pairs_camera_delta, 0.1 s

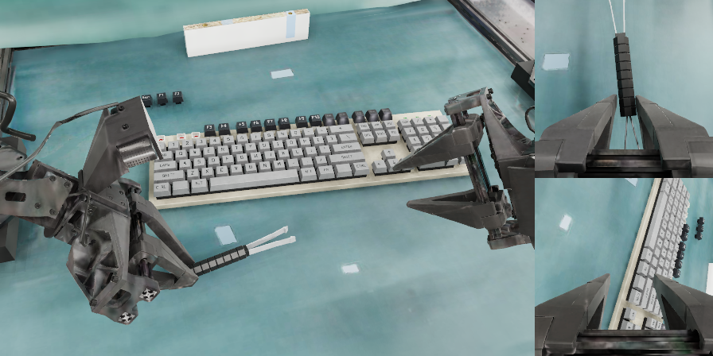R 151 9 508, -83 24 51, -37 -92 -15, 38. L -83 92 488, 69 43 59, 31 56 -77, 14. Camera 487, 1 -67 -74

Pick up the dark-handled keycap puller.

R: position x=-5 y=+0 z=-15 rotation rx=+4.8 ry=+1.8 rz=+3.1 grip=-1 | L: position x=+21 y=-20 z=-5 rotation rx=-7.8 ry=+0.2 rz=-8.2 grip=-14
